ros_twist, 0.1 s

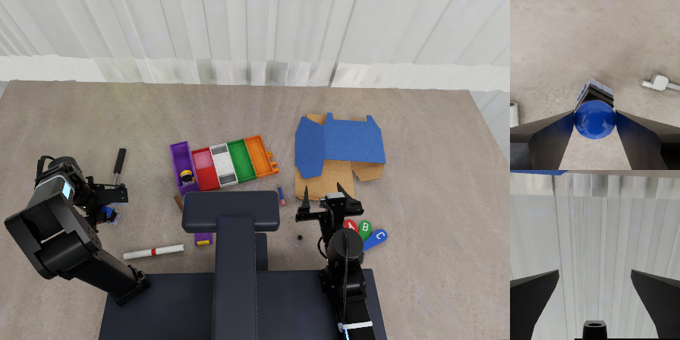R 244 -228 231, 100 8 -3, -8 100 -2, 84. L 240 413 98, 6 4 -100, 96 26 7, 40. Camera -97 -32 945, 49 -2 -87, -2 -100 1

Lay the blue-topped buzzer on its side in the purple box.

right_twist: {linear: {x: 0.000, y: 0.000, z: 0.000}, angular: {x: 0.00, y: 0.00, z: 0.00}}
right_gripper: {position: 0.084}
left_twist: {linear: {x: 0.087, y: -0.106, z: 0.044}, angular: {x: 0.14, y: -0.29, z: 0.00}}
left_gripper: {position: 0.000}
